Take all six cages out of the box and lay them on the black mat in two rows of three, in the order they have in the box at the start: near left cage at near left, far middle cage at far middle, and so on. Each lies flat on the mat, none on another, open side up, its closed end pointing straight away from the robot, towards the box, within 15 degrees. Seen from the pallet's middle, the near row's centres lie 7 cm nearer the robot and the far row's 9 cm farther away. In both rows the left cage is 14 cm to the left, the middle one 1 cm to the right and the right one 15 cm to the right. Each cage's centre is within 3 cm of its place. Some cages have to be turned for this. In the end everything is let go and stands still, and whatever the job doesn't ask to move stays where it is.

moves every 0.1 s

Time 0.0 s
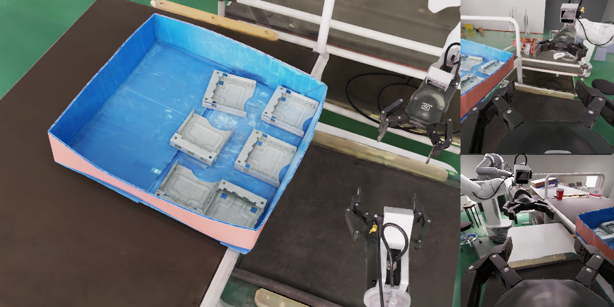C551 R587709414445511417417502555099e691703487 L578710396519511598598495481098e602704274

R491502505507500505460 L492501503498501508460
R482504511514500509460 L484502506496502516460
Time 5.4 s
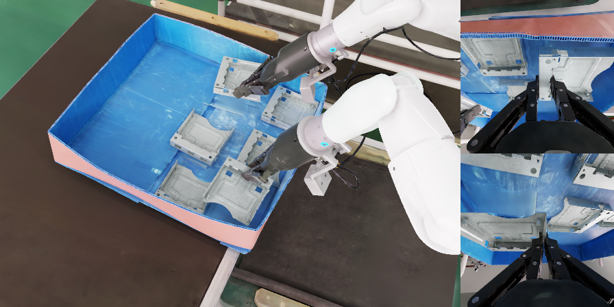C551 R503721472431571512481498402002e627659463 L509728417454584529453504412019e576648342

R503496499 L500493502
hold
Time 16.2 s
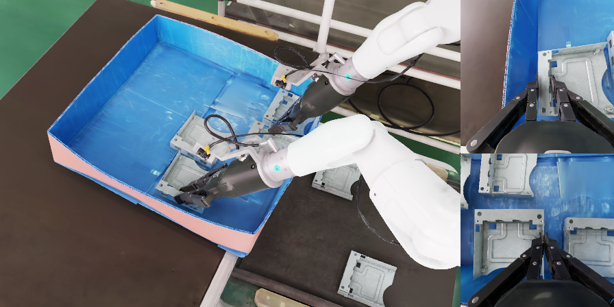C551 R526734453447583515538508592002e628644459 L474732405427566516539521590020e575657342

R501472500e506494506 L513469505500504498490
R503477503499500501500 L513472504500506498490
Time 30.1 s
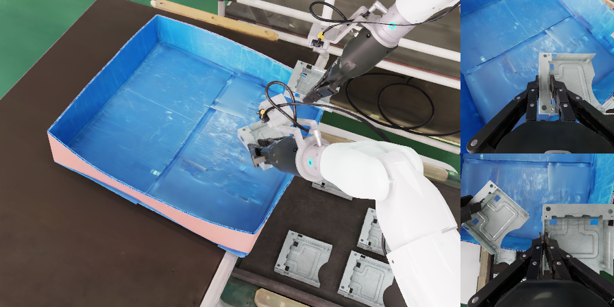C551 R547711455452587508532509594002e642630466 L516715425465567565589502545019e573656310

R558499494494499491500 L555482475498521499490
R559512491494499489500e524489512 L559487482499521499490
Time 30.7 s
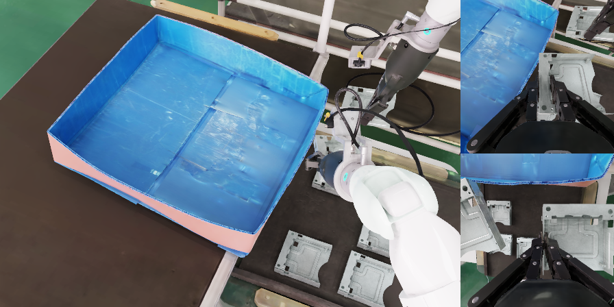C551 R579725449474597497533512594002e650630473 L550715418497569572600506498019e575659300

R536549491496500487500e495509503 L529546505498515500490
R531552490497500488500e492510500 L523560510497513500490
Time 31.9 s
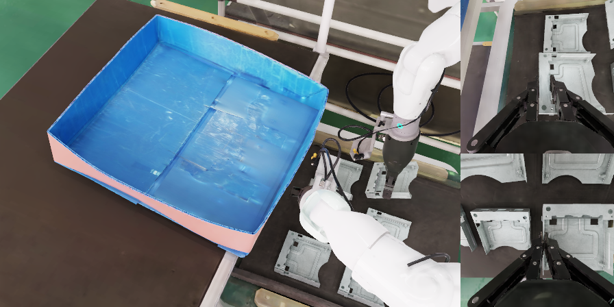C551 R604784438507599492538505592002e635657472 L552779436509578562593515467019e576689333

R507519497 L504523506500501498490
R506515497 L504521499500500497490
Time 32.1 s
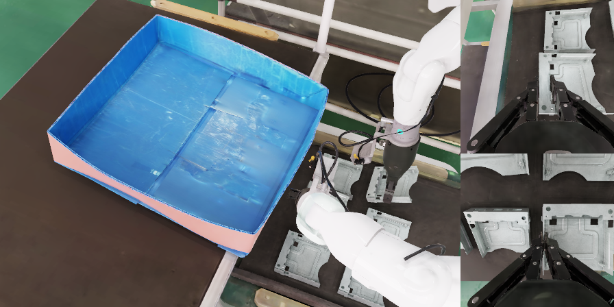C551 R606788437507599492538505592002e634659472 L552783437510578562593515467019e577690336

R507514497 L504519498e505507513
R506514498 L503516499
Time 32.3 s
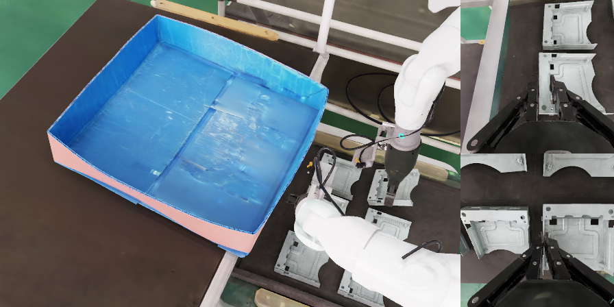C551 R606790437507599492538505592002e634661472 L551787436510578562593514467019e578692338

R507515498e502516503 L502516499
R507514498e502516503 L503516499
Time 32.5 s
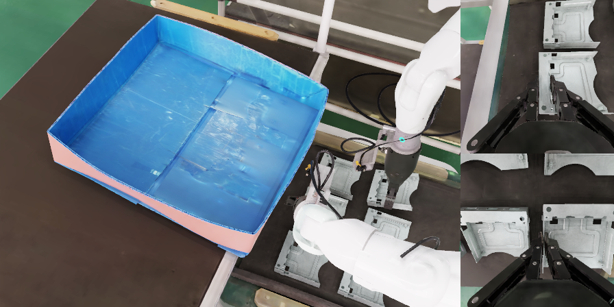C551 R607793436506599492538505592002e635663473 L551789436510577563593514467019e578693340

R506511498 L503516498
R505506499500501499519 L504511498499501499521
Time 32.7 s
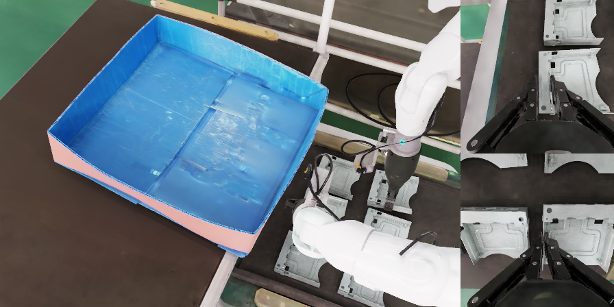C551 R608794436507599492538505592004e635665473 L551792435510577562593514467021e579693342

R505504500500500499519 L505506499499501499521
R502501500500500500514 L505501501500500499517
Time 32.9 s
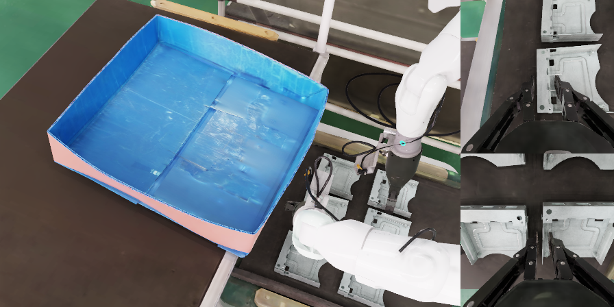C551 R608795436507599492538505592018e635665473 L552792435511578562593513467037e580693343

L503499503500500500505
hold
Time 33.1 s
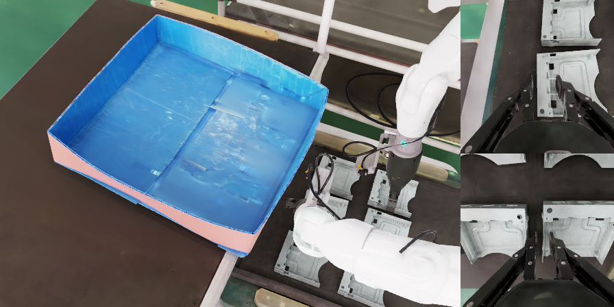C551 R609795435507599492538505592019e635665473 L552792436511578562593513467039e579693342

L500503498
L501502498
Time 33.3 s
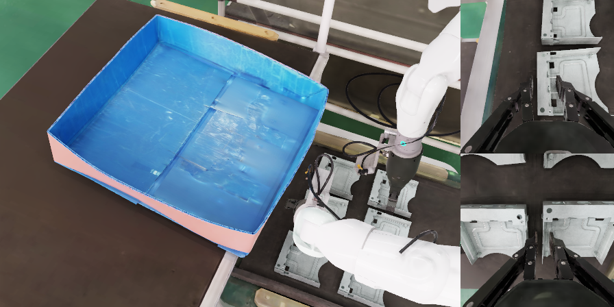C551 R609795436507599492538505592019e635665473 L552792436511578562593513467039e579693342

L501501499
L501501499
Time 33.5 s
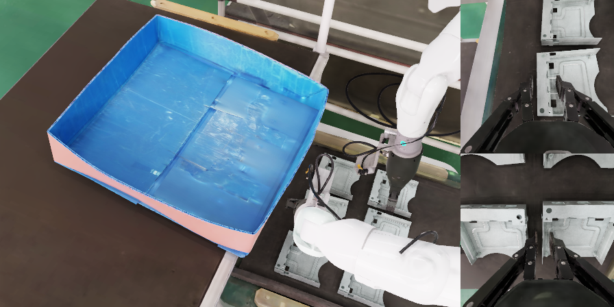C551 R609795436507599492538505592019e635665473 L552792436511578562593513467039e579693342

L501502499
L501502499
L501502499
L501502499
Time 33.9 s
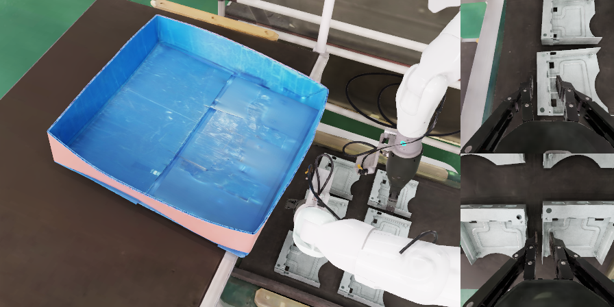C551 R609795436507599492538505592019e635665473 L552792435511578562593513467039e579693342

L501501499
L502501500
L502501500
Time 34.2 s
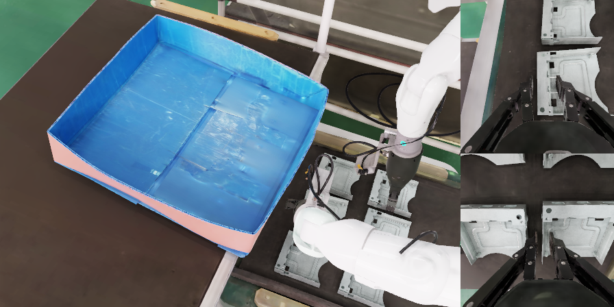C551 R609795436507599492538505592019e635665473 L552792436511578562593513467039e579693342

L502501500
L501502499
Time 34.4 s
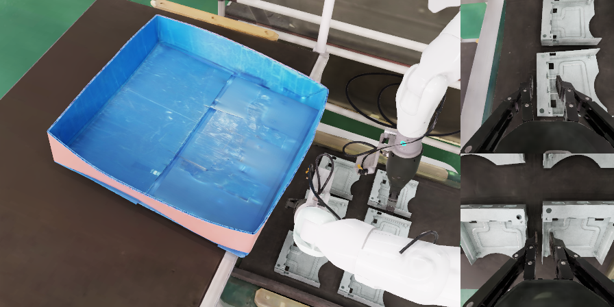C551 R609795436507599492538505592019e635665473 L552792436511578562593513467039e579693342

L500502498
L500502498
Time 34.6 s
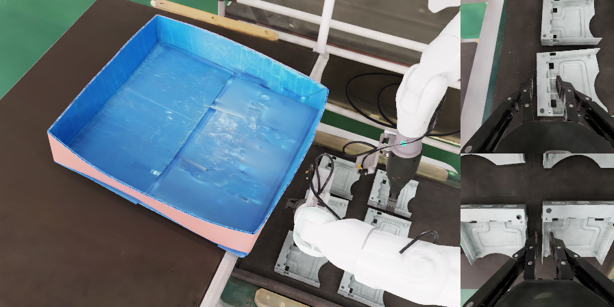C551 R609795436507599492538505592019e635665473 L552792436511578562593513467039e579693342

L501502499
L501502499
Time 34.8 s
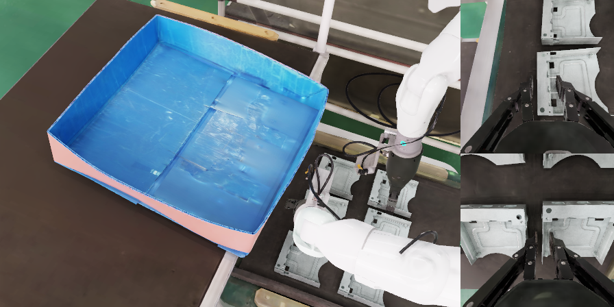C551 R609795436507599492538505592019e635665473 L552792435511578562593513467039e579693342

L502501499
L502501500
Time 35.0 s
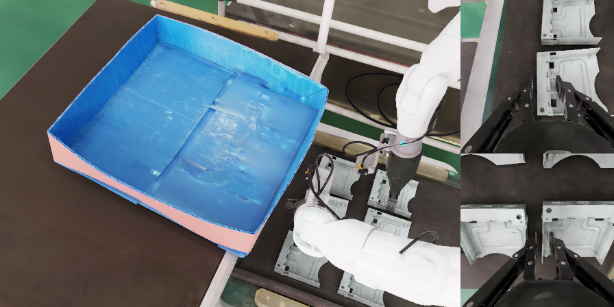C551 R609795436507599492538505592019e635665473 L552792436511578562593513467039e579693342

L501502499
L500503498
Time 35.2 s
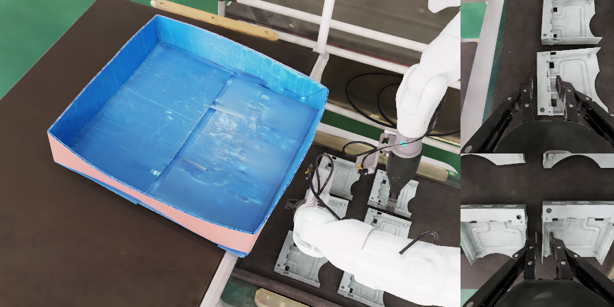C551 R609795436507599492538505592019e635665473 L551792435511578562593514467039e579693342

L501502499
L503501501
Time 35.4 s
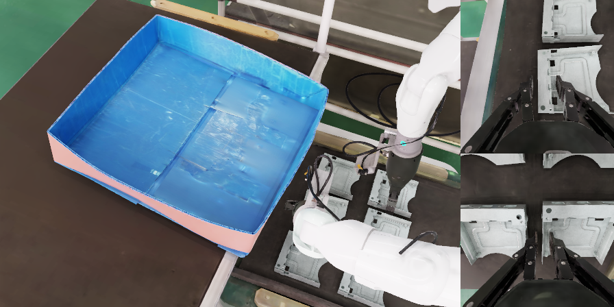C551 R609795436507599492538505592019e635665473 L551792435510578562593514467039e579693342

L504500502
L503500502
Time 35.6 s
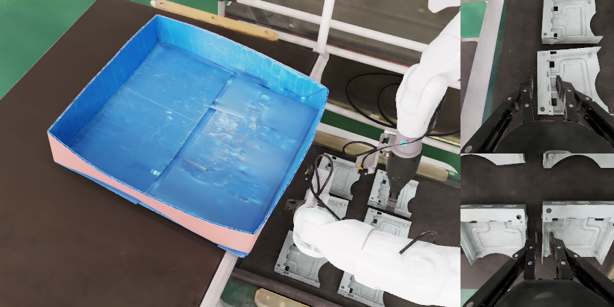C551 R609795436507599492538505592019e635665473 L551792435511578562593513467039e579693342

L502501500
L502501500
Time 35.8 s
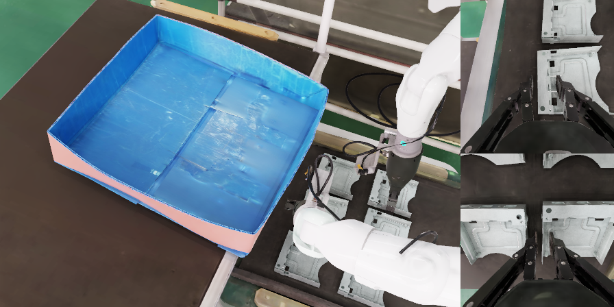C551 R609795436507599492538505592019e635665473 L551792435510578562593513467039e579693342

L503500501
L502500501
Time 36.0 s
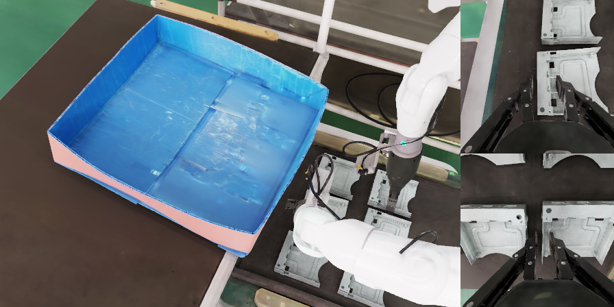C551 R609795436507599492538505592019e635665473 L552792435511578562593513467039e579693342

L502501500
L502501500
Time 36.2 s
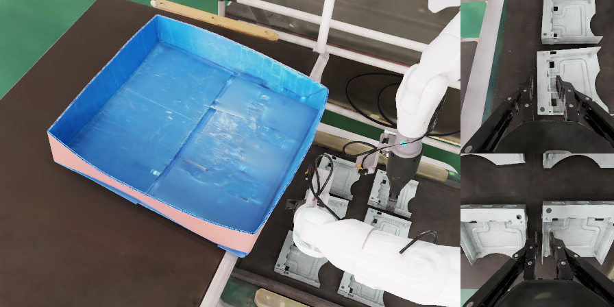C551 R609795436507599492538505592019e635665473 L552792435511578562593513467039e579693342

L502501500
L501502499
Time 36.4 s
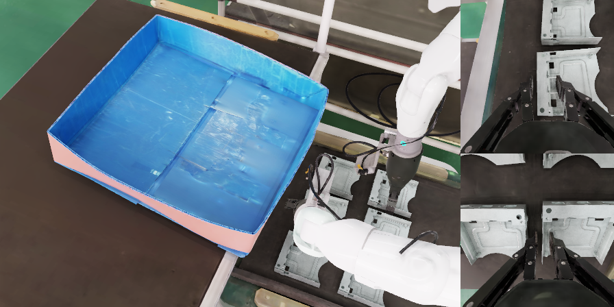C551 R609795436507599492538505592019e635665473 L552792436511578562593513467039e579693342

R500493500 L500493497
R499486501 L500485494
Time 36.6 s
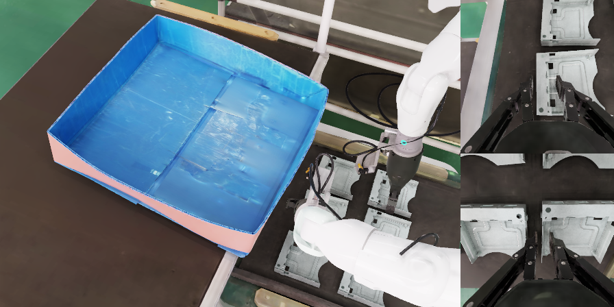C551 R609793436507599492538505592019e635664473 L552790435511578562594513467039e579693340

R499477501500500498500 L501481490
R501472500500501497500 L502482486501500500500
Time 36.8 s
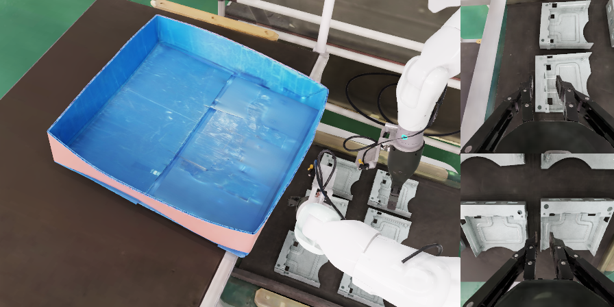C551 R609788436509599492538504592019e635661473 L553786434512577562594512467039e577692335

R506467499499502495531 L506481485
R513465498498501493531e500487498 L509480484500501499500
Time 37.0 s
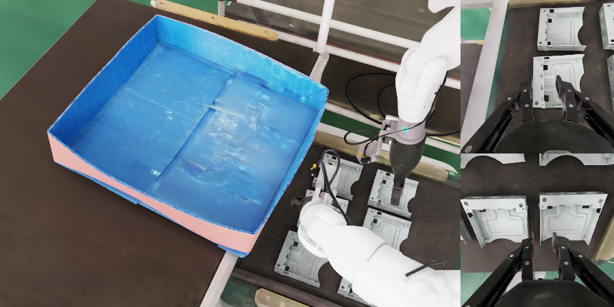C551 R611782436513599491539503592038e635658473 L555782432512577563594512467039e576691328

R517469498498500494520e504486501 L512473487499502500511
R520473497498499496505 L509466490499501500511
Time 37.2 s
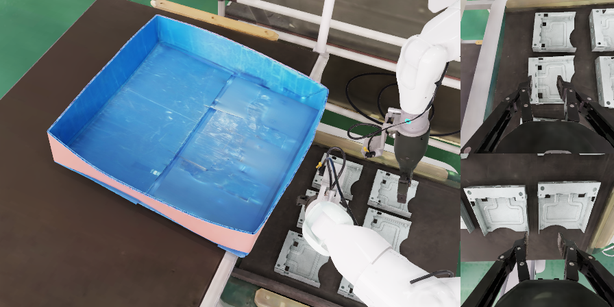C551 R614775436516598490539503592050e636655473 L558776430513577562594511467045e575688324

R518479498 L508467494500502502507
R515483498499499499500 L504474494
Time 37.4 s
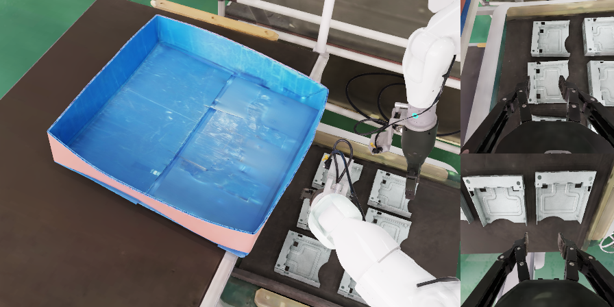C551 R618771436518598489539503592050e638652474 L560770429513577562593511466049e574685321

R508491498 L502487496
R503497498 L499496497
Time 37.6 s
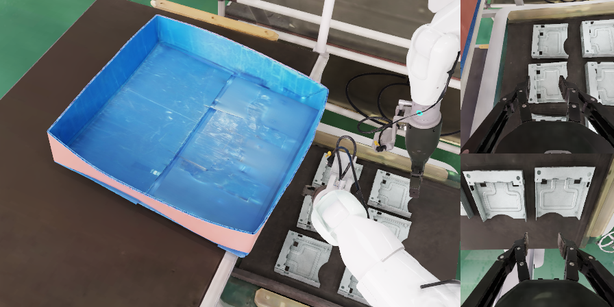C551 R619770436518598489538503592050e638651474 L559767429513577562593512466049e573684320

Re500495499 L501501497
L501501498
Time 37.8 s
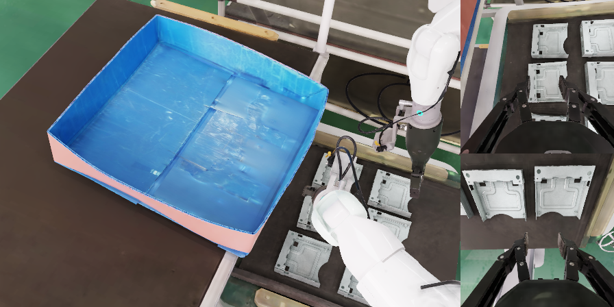C551 R619770436518598489539503592050e639651474 L560767428513577562593512466049e573684320

L501502499
L501502499
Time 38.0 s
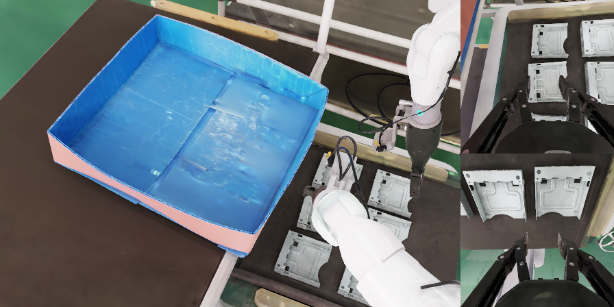C551 R619770436518598489539503592050e639650474 L560767428513577562593512466049e573684320

L501501499
hold
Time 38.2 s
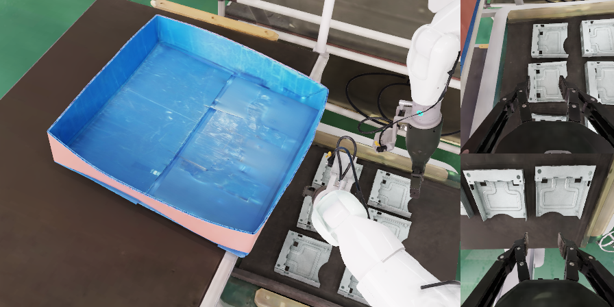C551 R619770435518598489538503592050e638650474 L560767428512577562593512466049e573684320

hold
L501502499
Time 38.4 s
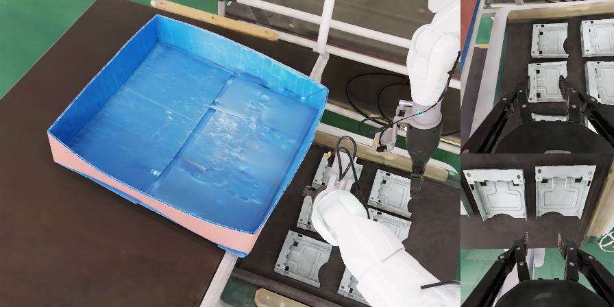C551 R619770435518598489538503592050e638650474 L560767428512577562593512466049e573684320

L501502499
hold
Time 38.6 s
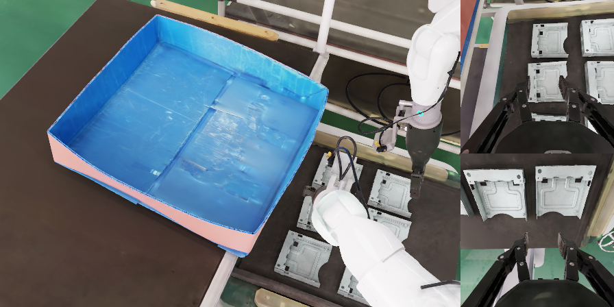C551 R619770435518598489538503592050e638650474 L560767428512577562593512466049e573684320

hold
hold
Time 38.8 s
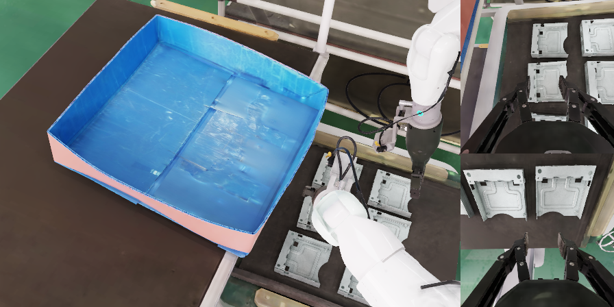C551 R619770435518598489538503592050e638650474 L560767428513577562593512466049e573684320

hold
hold
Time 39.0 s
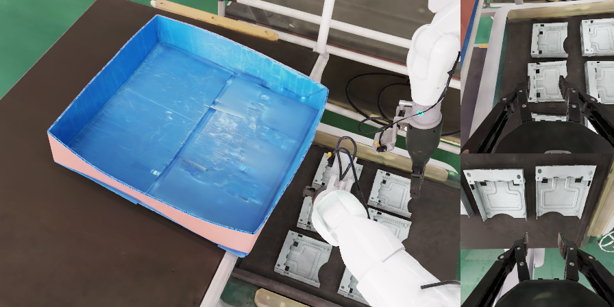C551 R619770435518598489538503592050e638650474 L560767428513578562593512466049e573684320

done
